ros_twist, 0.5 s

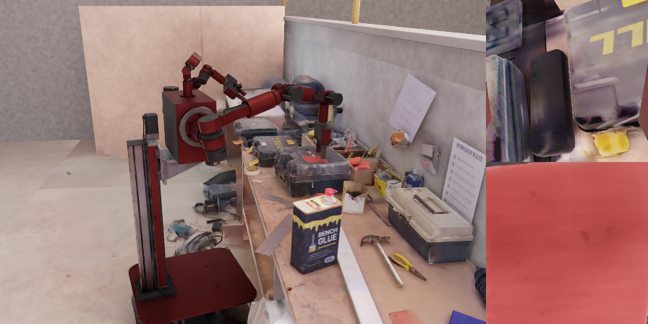R 662 -153 208, 0 0 -100, -29 -96 0, 87. L 497 496 383, 78 0 -62, -31 -86 -39, 52. Base. Head -20 38. Camera -424 -1910 901, 33 88 -34, 93 -36 0

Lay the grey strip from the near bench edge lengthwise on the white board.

right_twist: {linear: {x: 0.000, y: 0.001, z: 0.020}, angular: {x: 0.00, y: 0.00, z: 0.00}}
right_gripper: {position: 0.084}
left_twist: {linear: {x: 0.000, y: 0.000, z: 0.000}, angular: {x: 0.00, y: 0.00, z: 0.00}}
left_gripper: {position: 0.051}
cmd_vel: {linear: {x: 0.000, y: 0.000}, angular: {z: 0.000}}
head: {pan: 0.00, tilt: 0.00}
